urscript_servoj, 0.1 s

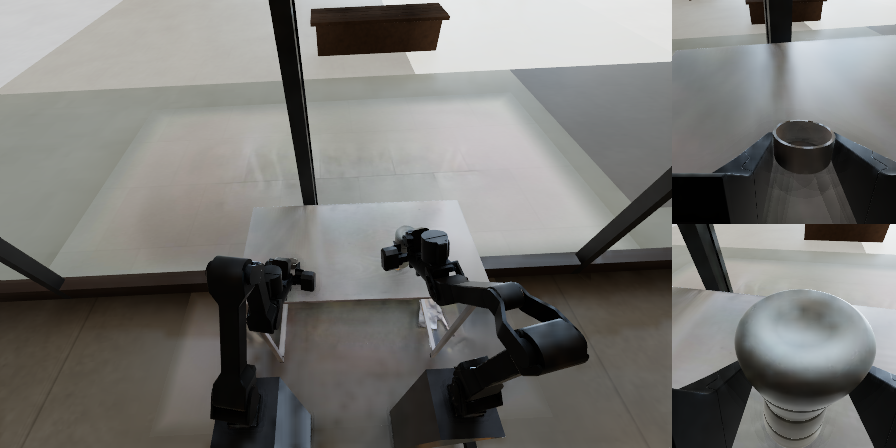R joints 10 88 28 32 -1 1, 392 -173 141, 87 18 -46, 19 -98 -3, 55. L joints -11 128 25 79 0 1, 401 173 33, 90 -18 -39, -19 -98 -1, 34. Camera -95 23 845, 63 0 -78, -4 -100 -3
servoj([0.1814, 1.5432, 0.4947, 0.5631, -0.0191, 0.0208]) # right
rq_move(92) # right
servoj([-0.1869, 2.2257, 0.4375, 1.3843, 0.0079, 0.0109]) # left
rq_move(154) # left

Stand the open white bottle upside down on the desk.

servoj([0.1829, 1.5489, 0.4879, 0.5739, -0.0199, 0.0219]) # right
rq_move(124) # right
servoj([-0.1839, 2.2472, 0.4435, 1.4020, 0.0142, 0.0105]) # left
rq_move(184) # left
